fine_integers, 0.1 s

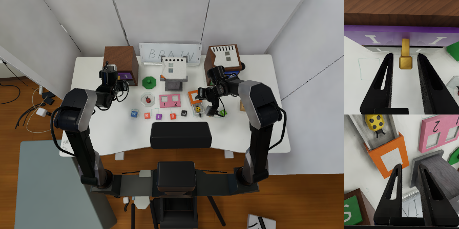R 364 -133 105, 13 47 -87, 1 88 48, 24. L 462 273 121, 71 -1 -70, -1 -100 0, 34. Camera -10 8 983, 32 0 -95, -2 -100 0
36442,-13261,10492,708,29199,7450,2372,46179,27305,12072,28914,-64,12134,3381

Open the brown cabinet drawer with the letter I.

34899,-13280,9060,-565,30272,5418,2414,46163,27326,12081,28914,-89,12163,3408
